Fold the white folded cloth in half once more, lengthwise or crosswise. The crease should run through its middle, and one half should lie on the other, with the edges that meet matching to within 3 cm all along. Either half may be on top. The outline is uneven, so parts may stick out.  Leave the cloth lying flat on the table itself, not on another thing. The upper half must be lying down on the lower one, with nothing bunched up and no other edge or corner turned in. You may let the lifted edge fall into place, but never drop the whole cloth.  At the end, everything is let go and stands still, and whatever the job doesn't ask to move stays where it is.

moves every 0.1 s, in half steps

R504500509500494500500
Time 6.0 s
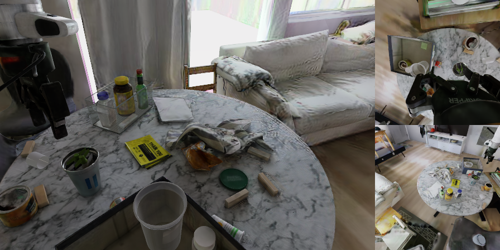C535 R429574342504599484422514560088e347475267

R510502520502490499500
R524502549502474496495
R539504576502460493495
R560506612501440492491
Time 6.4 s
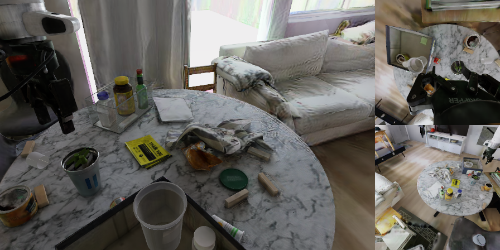C535 R430575348508599487415514550083e350474270

R575508639502426489495
R588512659502416489490
R595518669501412487495
R596522670501410487490
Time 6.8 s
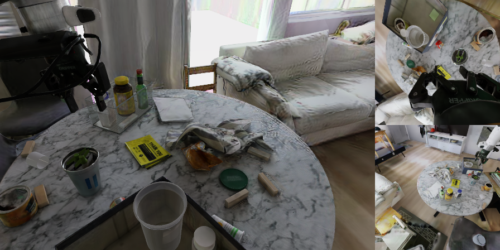C535 R440576369518598495403519513072e359474281

R599526671501408487495
R597530669501408487489
R599534668502408486494
R595542666502408486489
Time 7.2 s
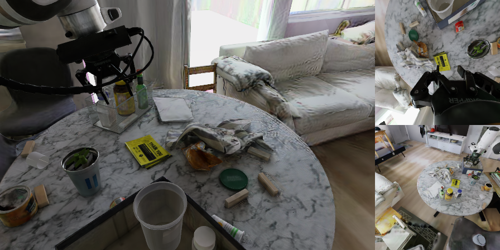C535 R452581392524597507409525468061e370478296

R592548666503408488495
R588558666503410488490
R585566666506412488495
R586576663506414488492
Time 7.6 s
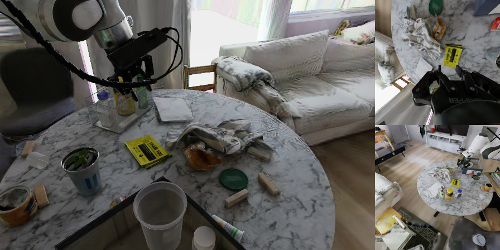C535 R462589413524595519434531431051e382486311

R586584660507418490500
R586592657508420491494
R586598657508420491500
R583598650510424493494
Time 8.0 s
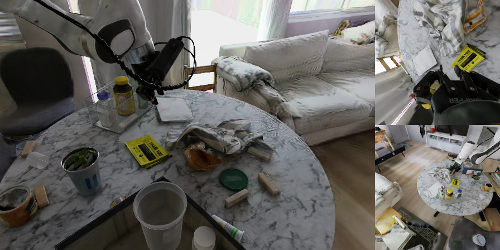C535 R471603432519594529469533411044e395501322

R581596644511430492500
R571582627511440494500
R562568608509450496500
R549546583508462497500
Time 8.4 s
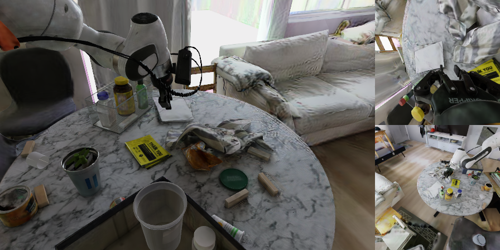C535 R478617447512592536498537407042e407521330

R542526564506474498500
R531510542504484499500
R523498528503490500500
R516492518503494500500
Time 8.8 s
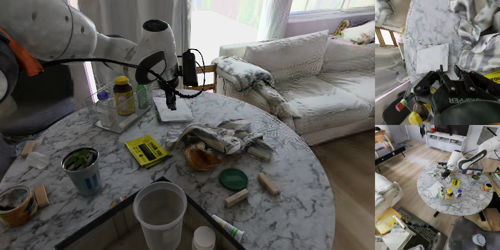C535 R481620452510592539506538408042e409530333

R512492513
R510492510
R508494507
R506496505
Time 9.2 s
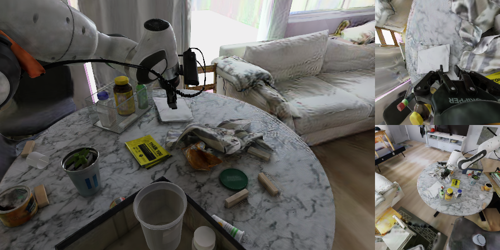C535 R482620453510591539506539408042e410531333

R506496505
R506496505
R506496505
R506496505
R506496505
R506498505
R505498504
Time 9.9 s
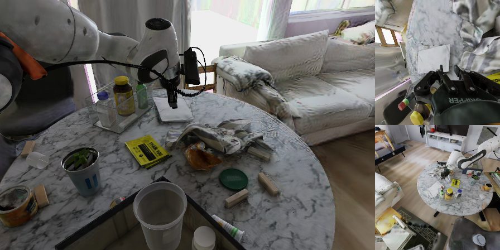C535 R482619453509591539507539408042e410532333

R504500502
hold
hold
hold
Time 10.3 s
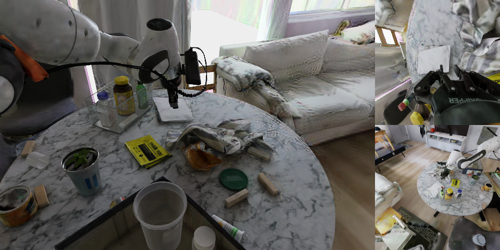C535 R483619454509591540507539408042e410533334

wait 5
R500508503
R501514504
R501532512502498499500
R504548519503496498500
R506564525505494496500
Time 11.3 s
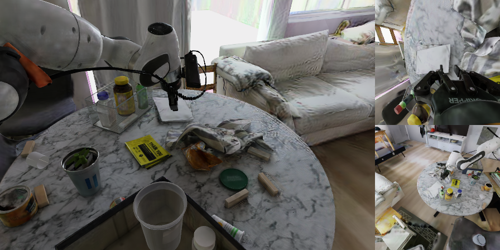C535 R482624454508592539508539408042e411537334

R508574531506494495500
R510574530508496494500
R508568531507498492500
R507556527507498492500
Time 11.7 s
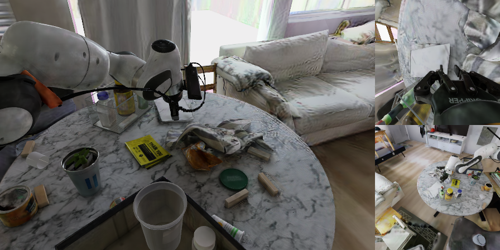C535 R483635455507591540511539409042e411546336

R505546526507500492500
R505534524505500494500
R503526520505500494500
R504518519505500494500
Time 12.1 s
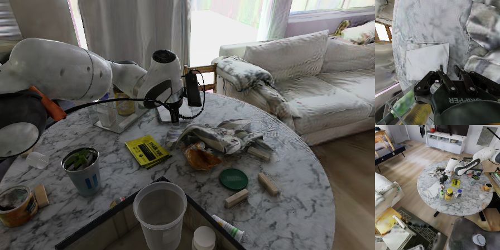C535 R483641456507591541511540409042e411552337

R503510518505500494500
R500504517504500495500
R499504516504500495500
R496504515
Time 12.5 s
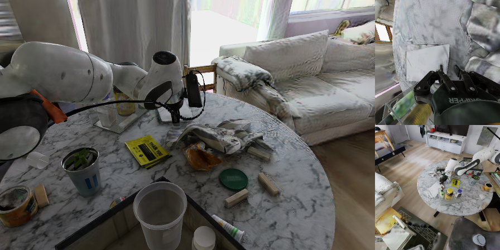C535 R484642456508591541511541409042e411553337

R496504515
R496504515
R496504515
R495504514
R495506514
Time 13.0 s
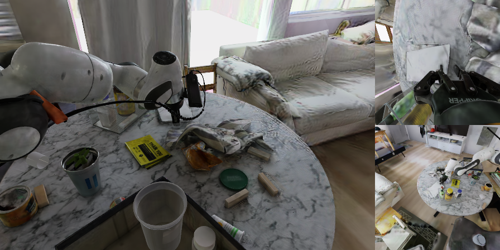C535 R484642457508591542511541409042e411554337

R495504514
R495506514
R495506514
R495506514
R494506512
R494508512502500496460
R496512511502500496460
R497514510502500496461
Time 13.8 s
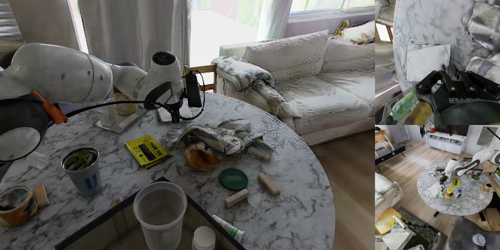C535 R484642457508590542511541409024e411554337

R499516508502500496471
R499510508502500496481
R500510507502500496490
R499500506502502496490
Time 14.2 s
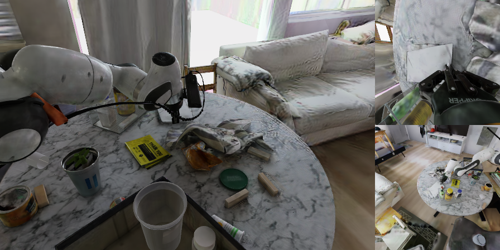C535 R484643457508590542511541410010e410555338

R500492507502504496490
R500468507500508497490
R503444508500512497490
R498408504500520497490
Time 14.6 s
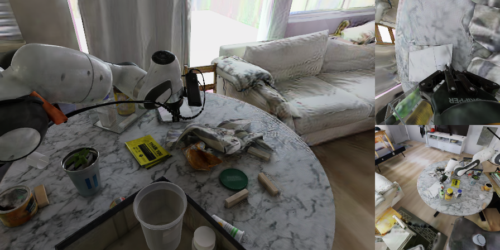C535 R484640459510590543510542410009e410553338

R494378499499524498490
R477366482496538498490
R463364463494552499490
R443372443494562499490
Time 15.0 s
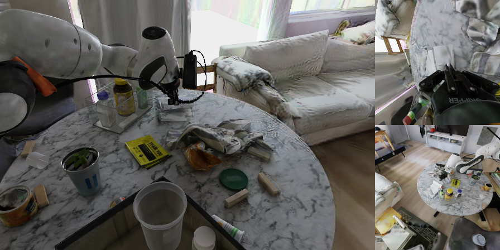C535 R483621462517589543495544410009e407539338

R427380425493566500490
R414390404493566500491
R408394392494564499491
R405404381497562500491
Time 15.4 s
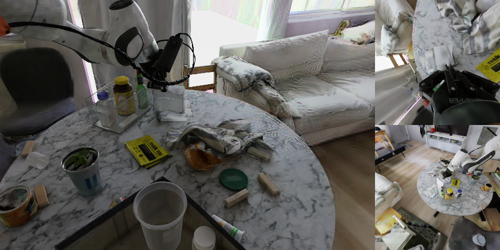C535 R471606458528590534470542414009e396518336

R402414374498560501491
R403432362498552501491
R408446354501544502491
R417468347501532502491
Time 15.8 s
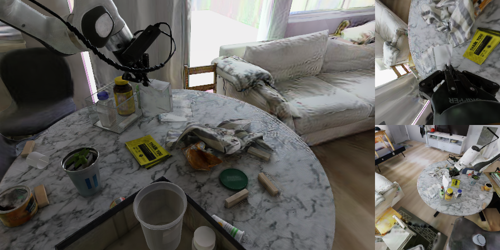C535 R456596447535590526453541422009e384501330

R425482344503522500491
R437494347504516502491
R444502357504512502491
R453502373505510504491
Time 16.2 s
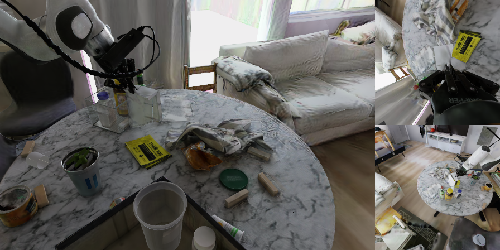C535 R448597432537590524450540423009e377490321

R461500390505508504491
R469498411505508504491
R477494428506508501491
R486492443506510501491
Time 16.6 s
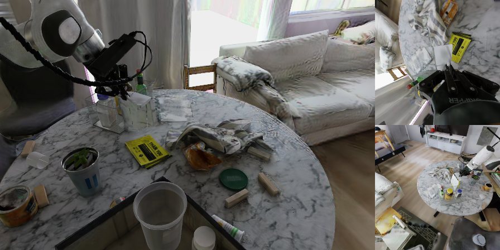C535 R444598423536590523450540423009e375486316

R491492457507510502491
R495492464507508502491
R498492467507508502491
R498492467507508502491
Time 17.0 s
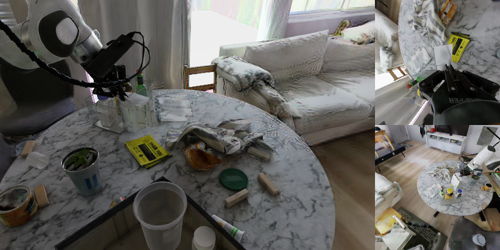C535 R443598423536590524450540424009e375485315

R498492467506508501491
R501492467504508502491
R501492467504508502491
R501492467505508504491
R501492467505508504491
R501492467505508504491
R501492467505508504491
R499492468505508504491
R497494470505508504491
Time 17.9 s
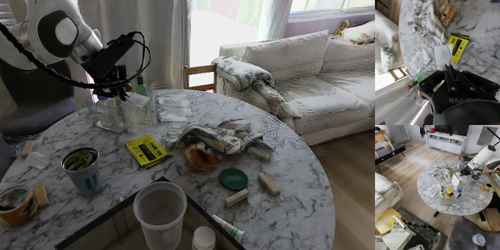C535 R444597421537590524449541425009e374485314

R493496478504506502491
R491500484502504503491
R491504487
R492504489
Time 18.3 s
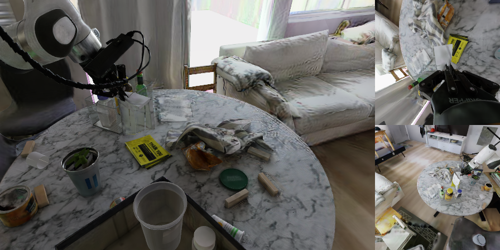C535 R444596420537590524448541425009e374484312

R492506489
R493504490
R493504490
R493504490
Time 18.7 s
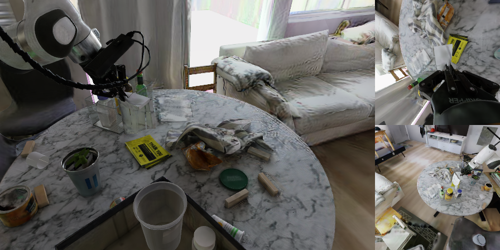C535 R444596420537590524448541425009e374484312

R493504490
R493504490
R494504492
R495502494
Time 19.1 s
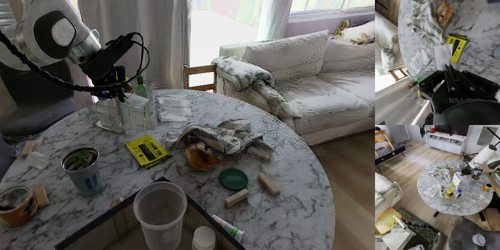C535 R443597419536590524447541426009e374484312

R498500497
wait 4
R503502508
R506502515
R516506538
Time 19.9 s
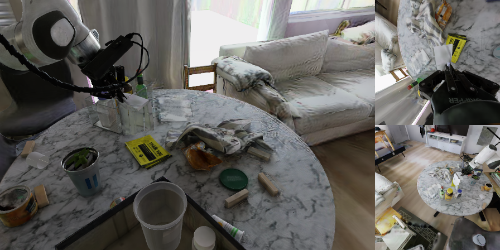C535 R443596419536590524446541426009e374484312

R526508563
R539514590
R549524610
R555534621
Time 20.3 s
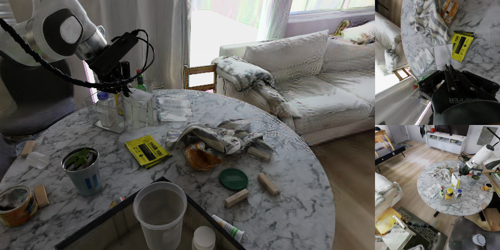C535 R446596428536589526446543428009e376488318

R555540626494498499491
R558544626494498499491
R560548625494498499491
R560554622
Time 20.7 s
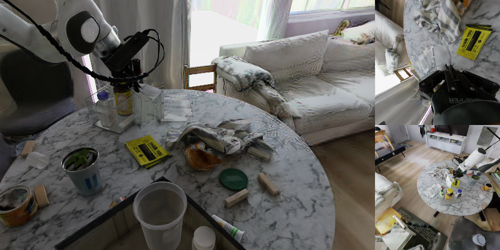C535 R452600443537589526446543428009e380498329

R562560621
R561568616500496500491
R561574614503496498491
R561582609508498497491
